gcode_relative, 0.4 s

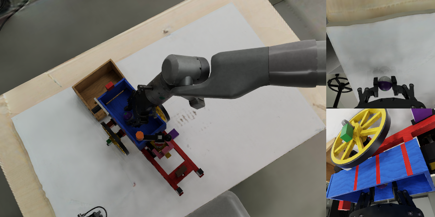R 472 -8 131, 16 48 -86, -94 35 1, 34. L 266 189 32, -1 -26 -97, 100 -1 0, 26. Camera 189 64 1038, 27 -16 -95, -51 -86 0

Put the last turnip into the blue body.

T1 G91 G1 X-3.6 Y-8.3 Z15.3 A0.0 B0.0 C0.0 S33.2
T2 G91 G1 X-0.4 Y0.0 Z17.0 A0.1 B0.1 C0.1 S14.0
